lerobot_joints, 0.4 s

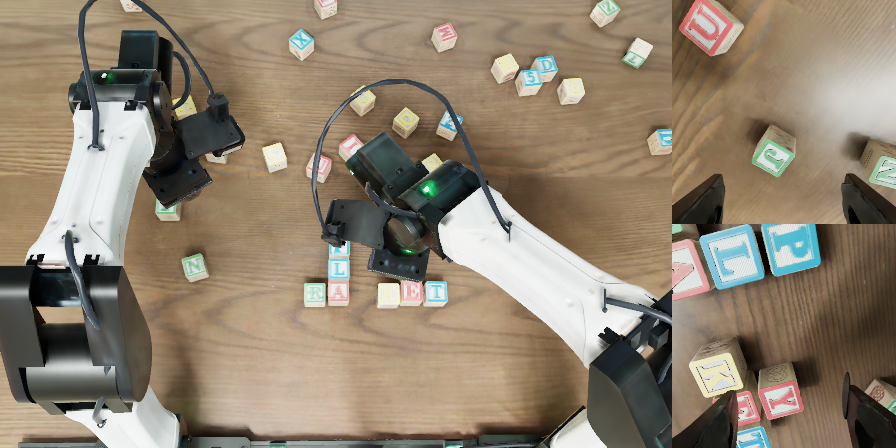R joints 38 100 73 -55 0 -40, 273 -35 92, 9 8 -99, 97 -22 7, 49. L joints 0 106 86 -65 3 58, 366 246 119, 9 -3 -100, -85 -53 -6, 55. Camera 35 63 900, 32 -3 -95, -1 -100 3
{"right_j1.pos": 37.8, "right_j2.pos": 100.4, "right_j3.pos": 73.3, "right_j4.pos": -55.1, "right_j5.pos": -0.5, "right_j6.pos": -39.6, "right_grip.pos": 49, "left_j1.pos": 0.4, "left_j2.pos": 105.8, "left_j3.pos": 86.0, "left_j4.pos": -64.9, "left_j5.pos": 2.7, "left_j6.pos": 58.5, "left_grip.pos": 54}

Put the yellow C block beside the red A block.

{"right_j1.pos": 31.0, "right_j2.pos": 107.7, "right_j3.pos": 84.0, "right_j4.pos": -59.6, "right_j5.pos": -0.8, "right_j6.pos": -32.4, "right_grip.pos": 50, "left_j1.pos": -5.3, "left_j2.pos": 113.4, "left_j3.pos": 94.8, "left_j4.pos": -66.0, "left_j5.pos": 1.5, "left_j6.pos": 56.2, "left_grip.pos": 54}
